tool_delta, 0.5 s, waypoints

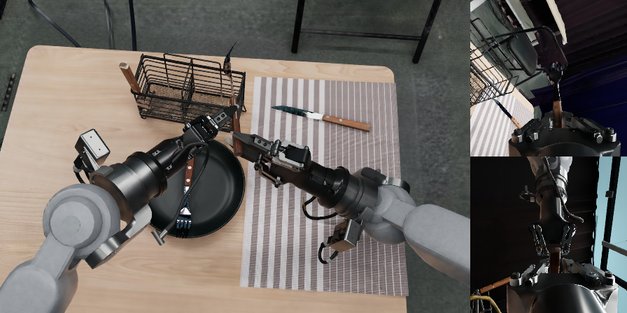R -2 771 393, -87 -40 28, 42 -91 -2, 22. L -5 771 441, 64 28 71, 41 -91 -2, 14. Camera 1030, 0 90 43, 100 0 0

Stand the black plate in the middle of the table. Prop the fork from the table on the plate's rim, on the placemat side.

R499500499501500500478 L500501500499500499523
